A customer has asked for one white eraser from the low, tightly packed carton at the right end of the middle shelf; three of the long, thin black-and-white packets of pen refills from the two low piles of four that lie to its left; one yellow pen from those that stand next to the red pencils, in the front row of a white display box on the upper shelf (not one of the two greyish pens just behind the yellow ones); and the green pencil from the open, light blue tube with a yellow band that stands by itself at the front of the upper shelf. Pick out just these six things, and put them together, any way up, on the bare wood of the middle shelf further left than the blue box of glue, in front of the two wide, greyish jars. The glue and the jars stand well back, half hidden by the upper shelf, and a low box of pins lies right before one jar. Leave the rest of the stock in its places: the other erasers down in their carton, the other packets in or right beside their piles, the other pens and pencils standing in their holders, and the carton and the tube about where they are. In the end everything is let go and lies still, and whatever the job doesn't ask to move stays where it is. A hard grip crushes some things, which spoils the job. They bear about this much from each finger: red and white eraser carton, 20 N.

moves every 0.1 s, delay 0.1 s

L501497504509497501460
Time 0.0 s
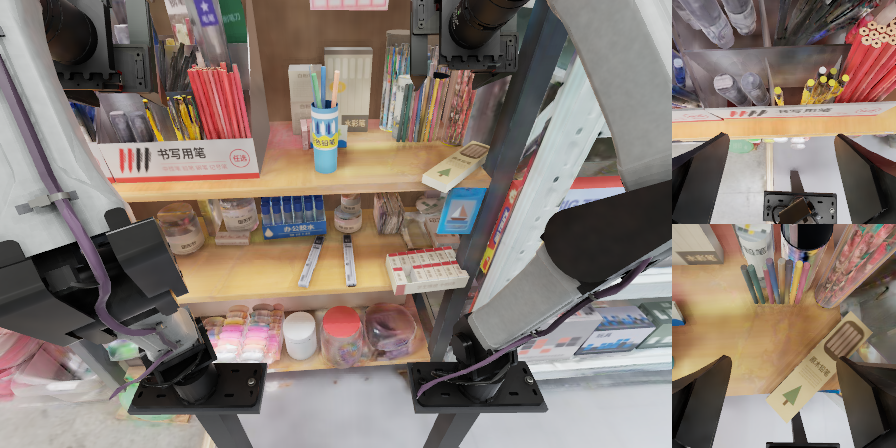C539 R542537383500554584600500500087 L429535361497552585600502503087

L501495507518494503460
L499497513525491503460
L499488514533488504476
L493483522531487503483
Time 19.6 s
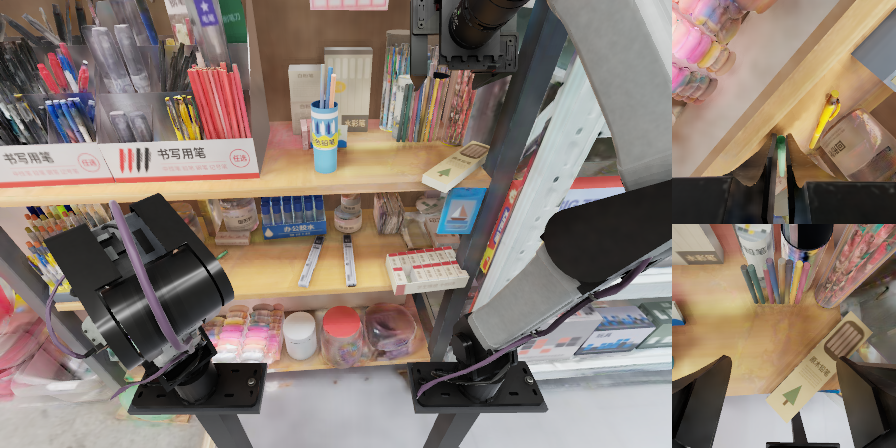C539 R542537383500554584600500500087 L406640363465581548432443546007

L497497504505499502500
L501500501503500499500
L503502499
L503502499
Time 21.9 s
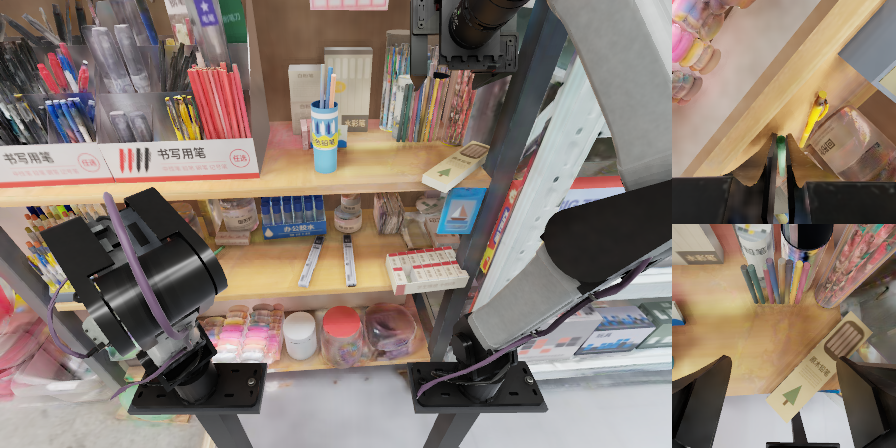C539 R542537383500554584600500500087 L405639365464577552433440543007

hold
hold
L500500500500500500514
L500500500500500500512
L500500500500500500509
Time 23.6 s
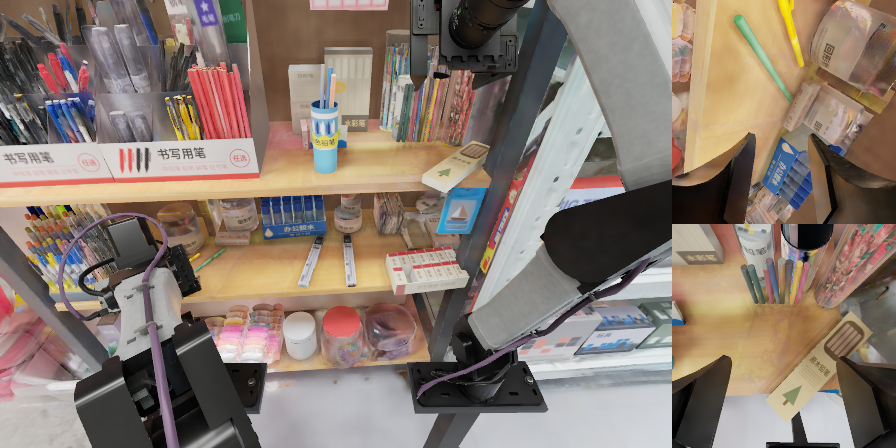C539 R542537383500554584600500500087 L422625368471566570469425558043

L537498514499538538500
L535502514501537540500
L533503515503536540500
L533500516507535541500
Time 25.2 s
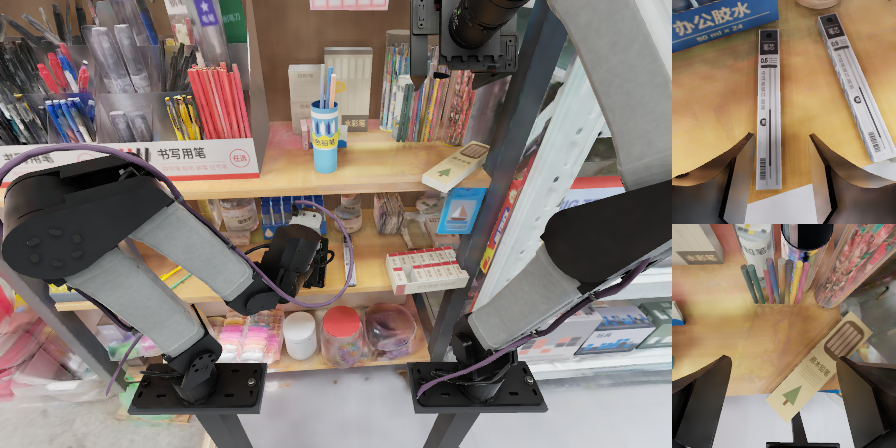C539 R542537383500554584600500500087 L485631377520539590597503477043

L502485511508495500500
L500490505505498503500
L495499501502499507500
L495501500501499507500
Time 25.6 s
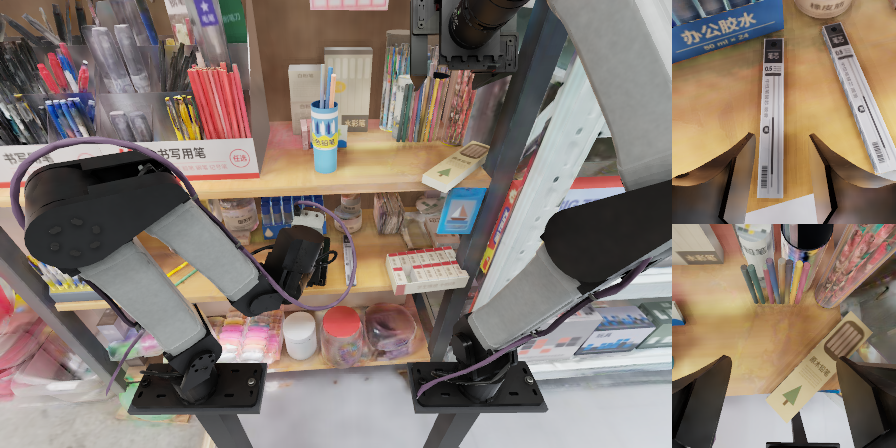C539 R542537383500554584600500500087 L485630379517536592598505480043

L495501500501499506500
L495500500501499506500
L495500500501499506500
L495500500501499506500
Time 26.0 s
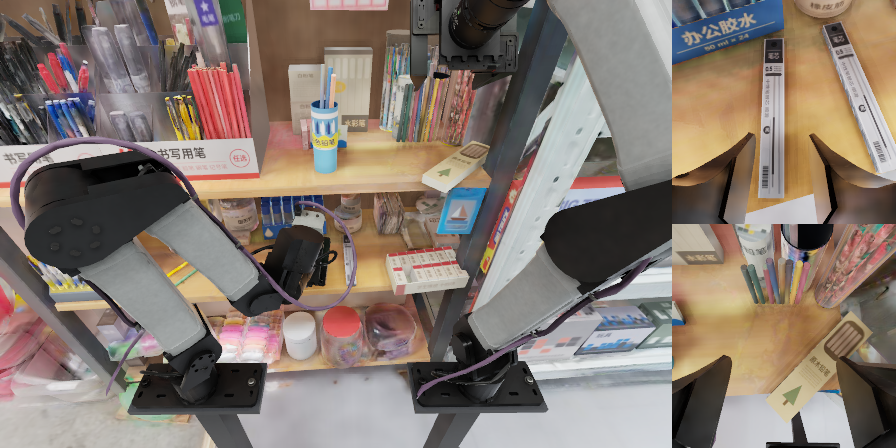C539 R542537383500554584600500500087 L485630379517536592598506479043

L495500500501499505500
L496500500501499505500
L495501500501498505500
L496500500501498505500
L495500500501498505500
L495500500501498505500
L495500500501498505500
L495500500501498505500
L498488512505499504500
L501476525508500503500
L502481525507500502500
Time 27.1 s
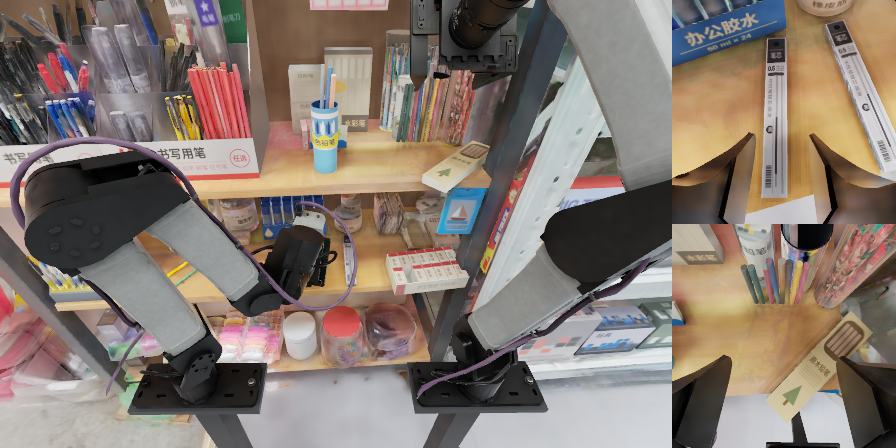C539 R542537383500554584600500500087 L484630379516536592597509479043

L506486523505501500500
L510492513503503500500
L510492510503503498500
L508493505502502497500
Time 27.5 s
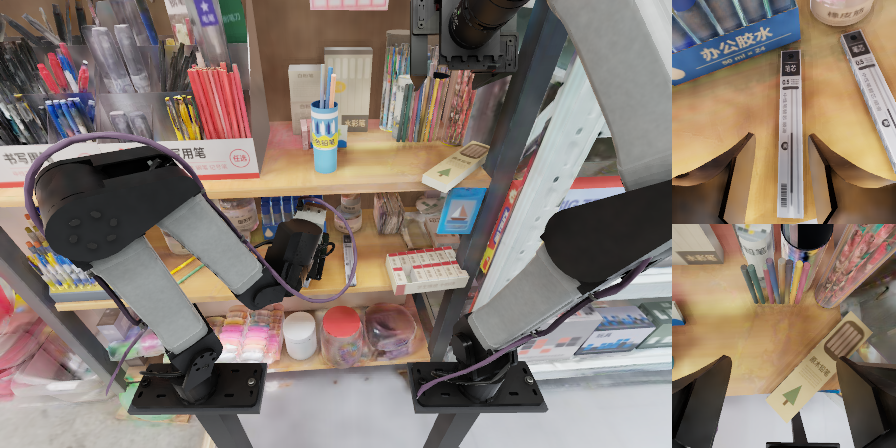C539 R542537383500554584600500500087 L482630383513536592597514481043

L504498502500501497500
L503498502
L504498502
L503498502
L503498502
L503498502
L503498502
L503498502
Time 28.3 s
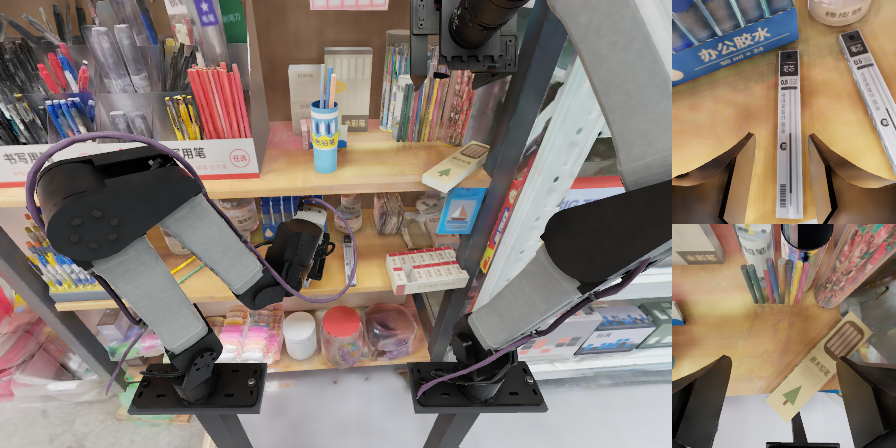C539 R542537383500554584600500500087 L483630383514536592597514480043

L503498502
L503498501
L503497501
L503497501
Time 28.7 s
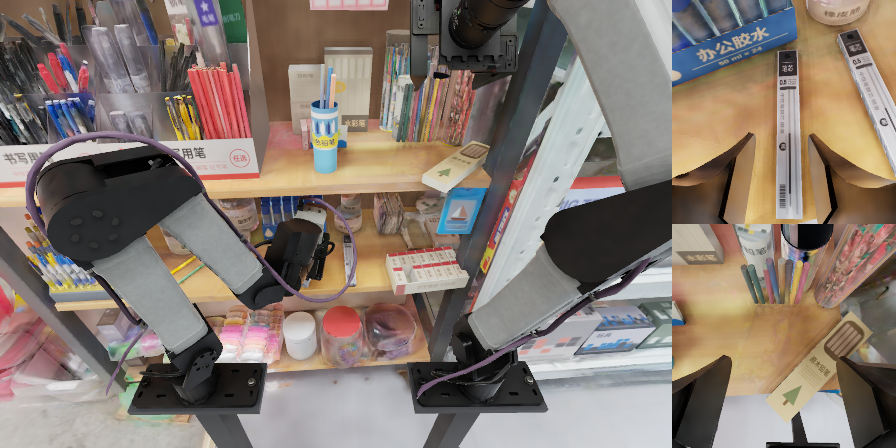C539 R542537383500554584600500500087 L483630383514536592597513479043

L502497501
L502497501
L505506497498500498500
L508515493495500497500
L507519492494499497500
L506519492494499497500
L505513494496500498500
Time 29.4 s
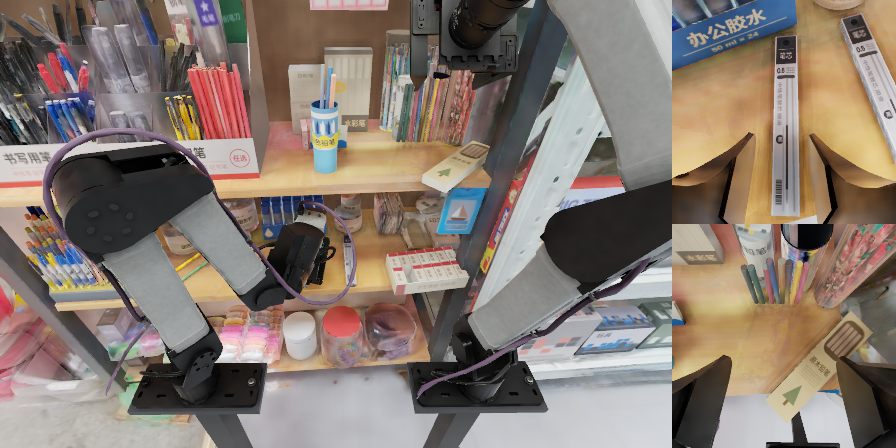C539 R542537383500554584600500500087 L483634382513540591597512480043

L504509496
L504505497
L505503497
L503502499499500500500
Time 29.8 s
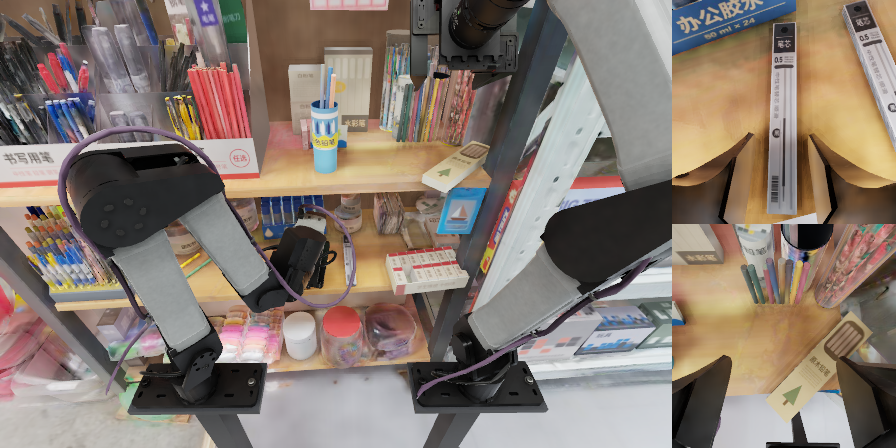C539 R542537383500554584600500500087 L483636381513542590598511481043

L501501500
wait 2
L502501499
L502501499
L502501499
L502501499
L502501499
L502501499
L502501499
L502501499
hold
L500504499
L499506498499500502500
L499506498
L499506499
L499504499
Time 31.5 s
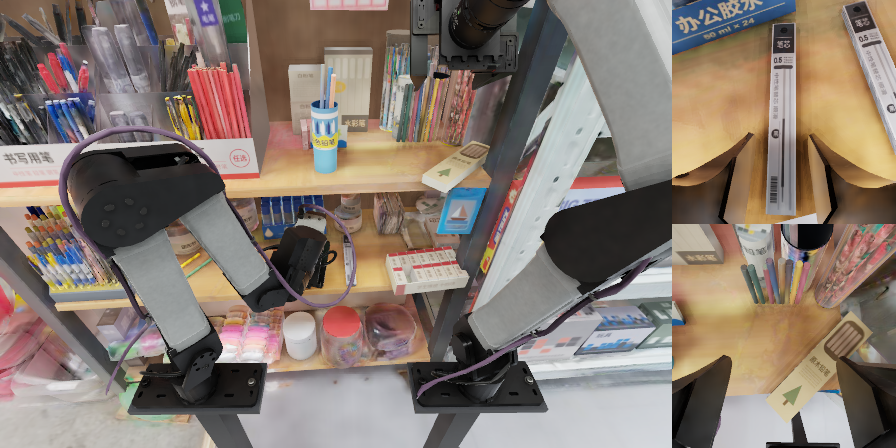C539 R542537383500554584600500500087 L483636381513542590598510481043

L500502499500500501500
L499502499
L499502499
L500502499
L499502499
L499502499
L499502499
L499502499
L499502499
L499502499
L499502499
L499502499
L499502499
L499502499
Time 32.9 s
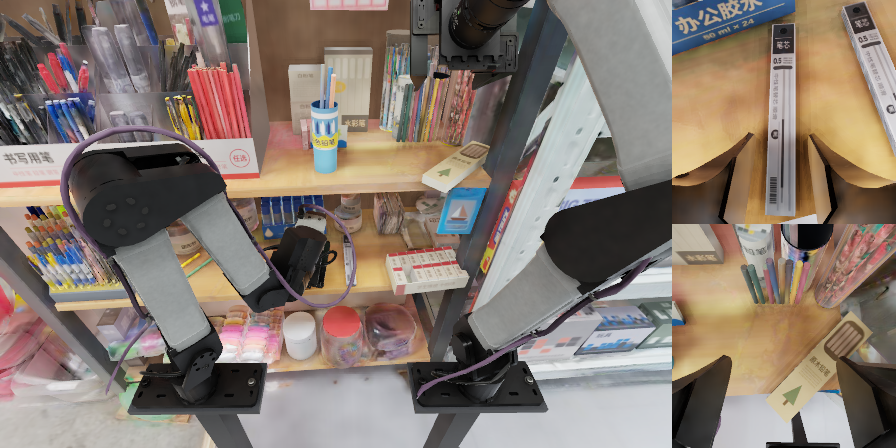C539 R542537383500554584600500500087 L483636382513542590598510481043

L499502499
L499502499
L499502499499500501473
L499502498499500501473
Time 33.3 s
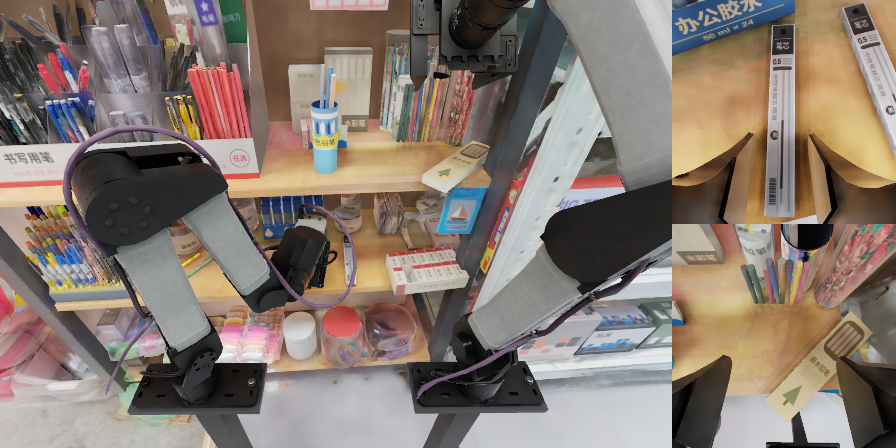C539 R542537383500554584600500500087 L483636382513542590598510481039

L498502499499500501483
L499501499499500501495
L499501499499500501495
L499501499499500501495
L499501499499500501505
L499501499
L499501499
L499501499
L502486501500500500500
L504471504502500499500
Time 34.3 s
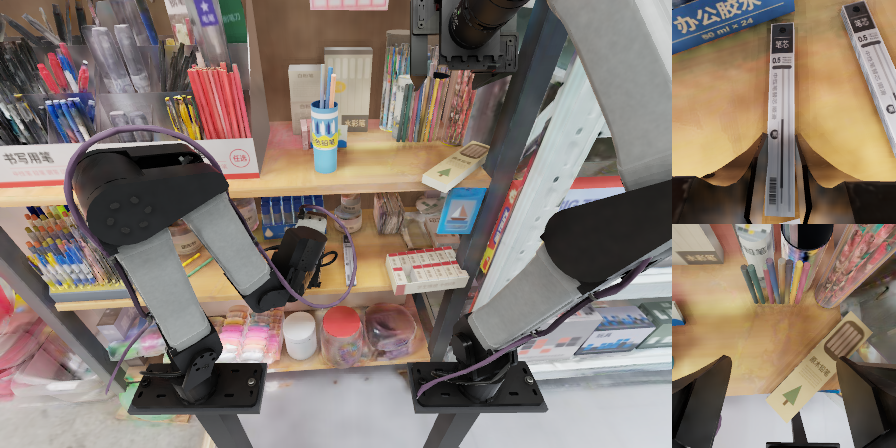C539 R542537383500554584600500500087 L483637382513542590598511481022

R500500485501501501460 L496470497500507502500
R499499471502502501460 L490473492500514505500
R487515463502500505475 L480488485498526509500
R478529461501500510500 L471504479497535513500
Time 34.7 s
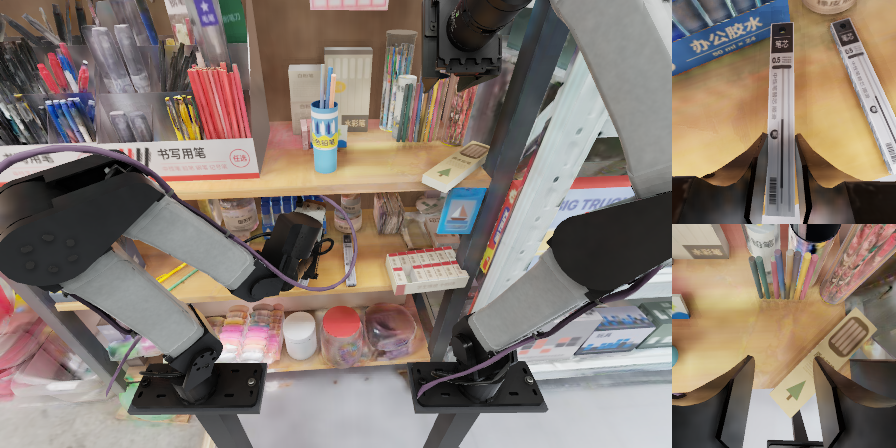C539 R540538379497554584600501503048 L482628380519543589596511474022

R474548465498499512500 L466512478497537513500
R470552474499499513500 L471510480499537510500
R472557480502499512500 L474504484502533505500
R473557483504499510500 L474502486503529501500
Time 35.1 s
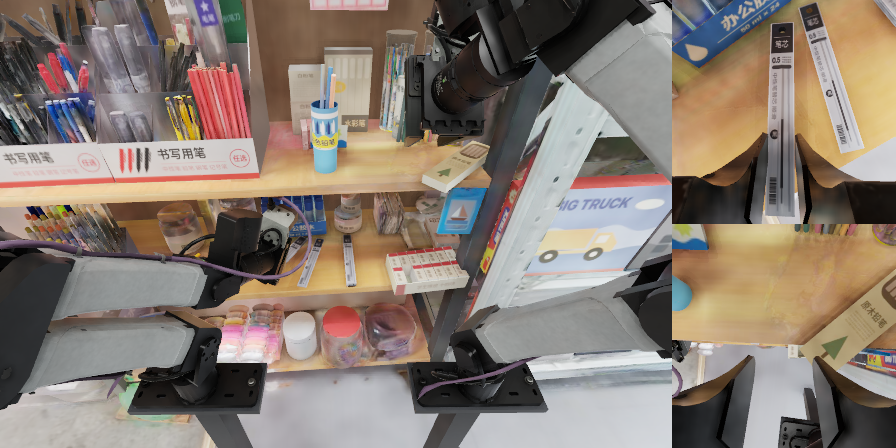C539 R531556365486559580599507512048 L465630377532549581587518455022

R479558489508500507500 L473497489504523498500
R482557494511501505500 L472490493506519496500
R487560499513501503500 L468484496508514494500
R489560502514501503500 L463477501511510493500
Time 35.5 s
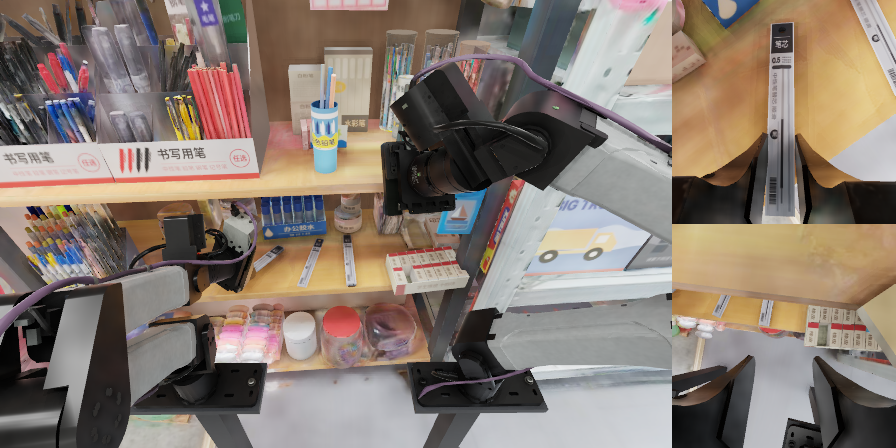C539 R524581357479558579598506521048 L449632373538551577584514448022

R491560505516501502500 L456479505511504491500
R491559507516501502500 L452486506509501490500
R493553511515502504500 L467500506509502493500
R495548514513504505500 L482510507511504497500
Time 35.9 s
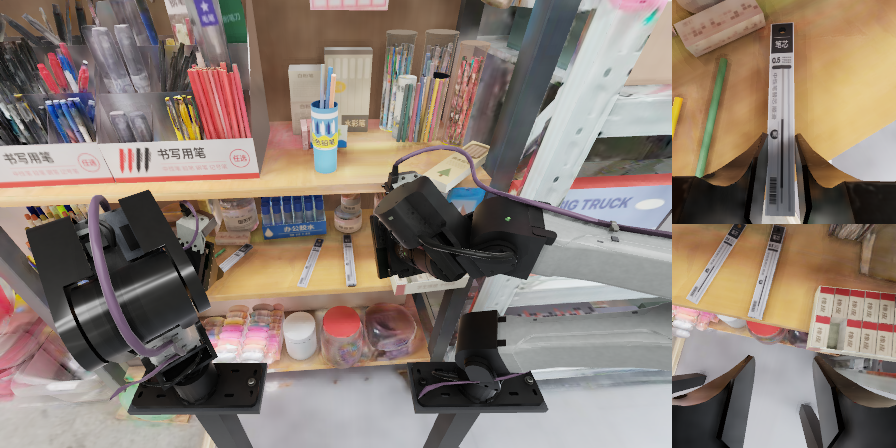C539 R523606355477551583596500527048 L431632372538548579590502456022

R493536514509502505500 L496511507513506502500
R491527513506500504500 L497509509514505504500
R490510511504500504500 L497502508512504505500
R492503507503500503500 L497500505509502505500
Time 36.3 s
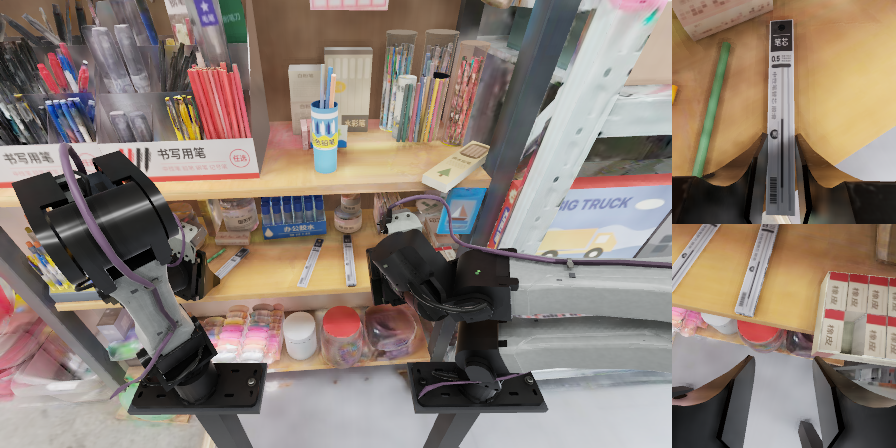C539 R522622357478547586597499526048 L430637373542543580588499453022

R494499503502499502500 L495500502505500506500
R498501499500499501500 L492499502504498506500
R501503499 L492499501503498506500
R502504499 L492499501503498506500
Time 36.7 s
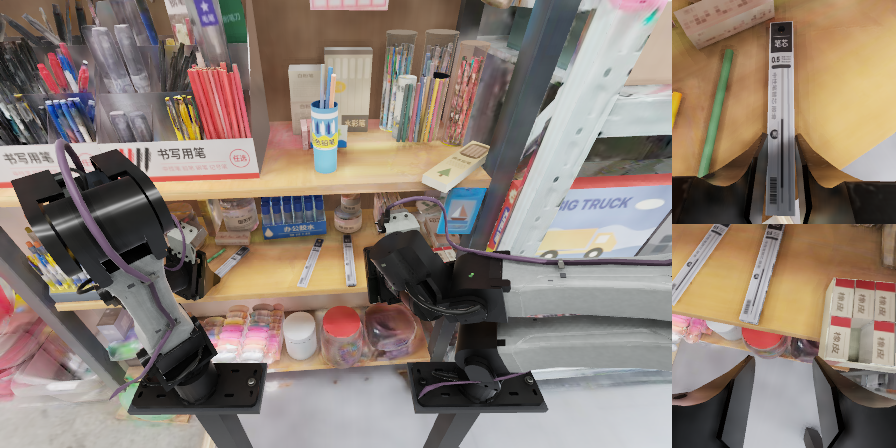C539 R521621358477545586597501526048 L430637374543541580588501453022

R502503499 L493500501503498506500
R502503499 L493500501503499506500
R502503499 L493500501503499506500
R502503499 L493500501503499506500
R502503499 L493500501503499506500
R502503499 L493499501503499506500
R502503499 L494500501503499505500
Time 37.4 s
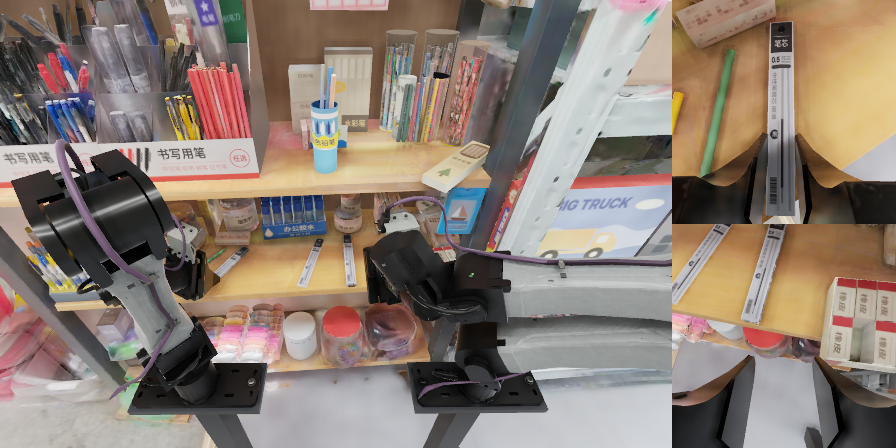C539 R520621358476545586597501526048 L429637374542542581588502453022

R502503499 L494500501502499504500
R502503499 L495500500502499503500
R502503499 L496500500502499503500
R502503499 L496500500502499503500
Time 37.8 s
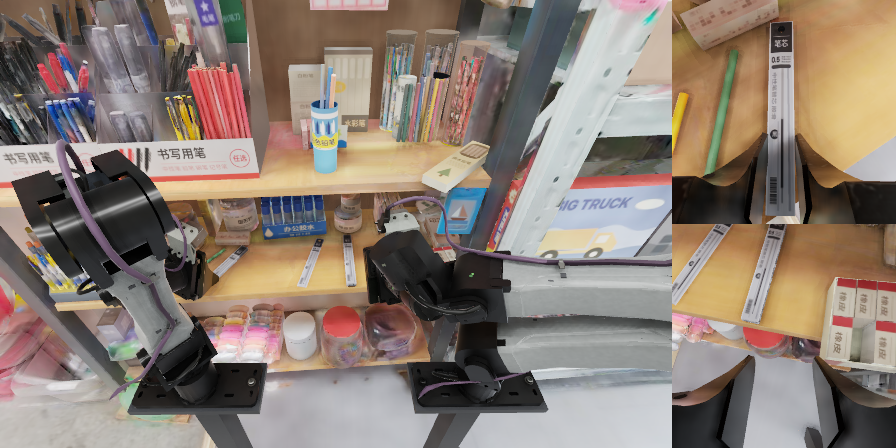C539 R520621358476545586597501526048 L429637374541542581588505453022

R502503499 L497500500
R502503499 L497500500
R502502499 L498500499
L498500499
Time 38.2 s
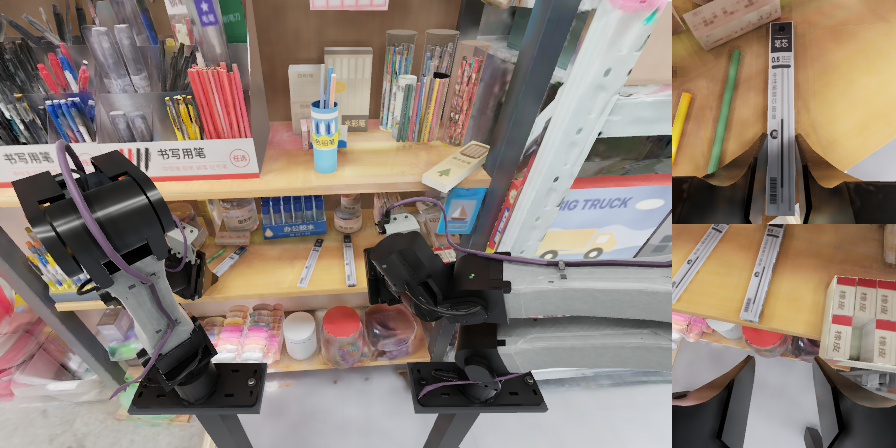C539 R521622358476545586597501526048 L428637375541542581588506453022

L498500499
L498500499
L498500499
L498500500
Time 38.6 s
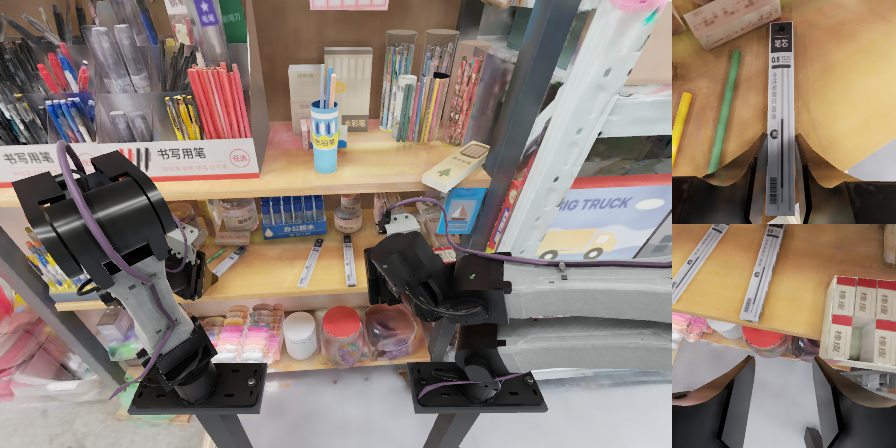C539 R521622358476545586597501526048 L428637375541541581588506453022

hold
hold
hold
hold
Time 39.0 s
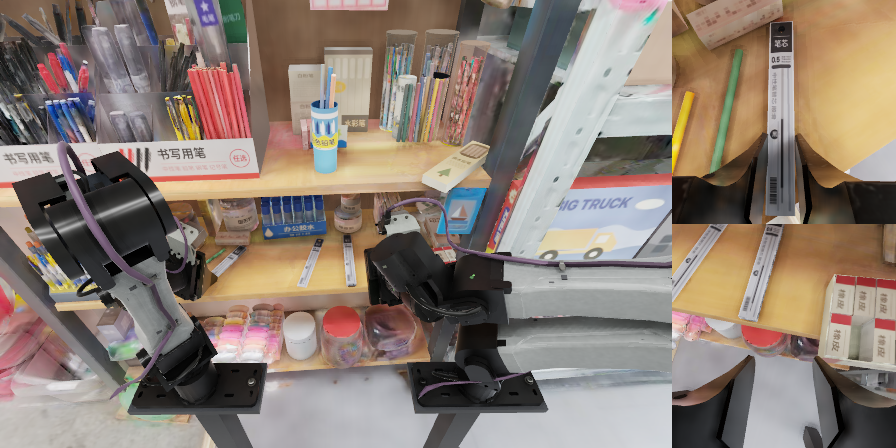C539 R521622358476545586597501526048 L428637375540541582588507453022

hold
hold
R502500508502500502500 L500501500500500499517
R505501515504501504500 L500501499500500499517
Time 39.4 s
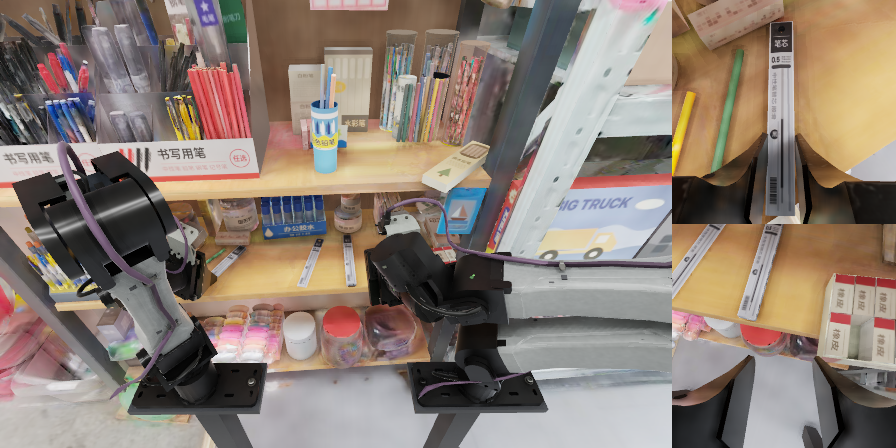C539 R521622358477546586596500526048 L428637375539541582588508454024

R512503524502504504500 L501501499499500499513
R512500528501505505500 L504501499
R509486535502505508500 L503488500
R506480537504504509500 L502474501
